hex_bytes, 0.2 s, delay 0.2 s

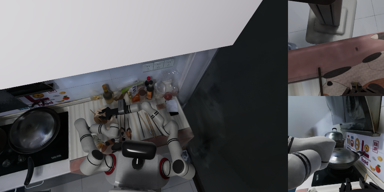R -277 971 414, -96 24 -11, -12 -3 99, 25. L -158 1230 296, 2 100 2, -100 2 -8, 7. Camera 1251, 2 86 51, 100 -2 0

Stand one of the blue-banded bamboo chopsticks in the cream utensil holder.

6BE7EA59F8926B45F495D7AD74B5B398A8BC847FFF
